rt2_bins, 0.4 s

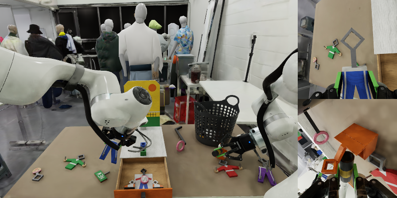R 441 -333 59, 14 86 -49, -59 -33 -74, 27. L 357 153 174, 46 45 -77, 9 -88 -47, 49. Camera -309 -14 611, 94 1 -34, 1 -100 -2

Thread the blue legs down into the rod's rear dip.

0 128 128 128 128 128 128 255 100 88 169 138 33 109 228
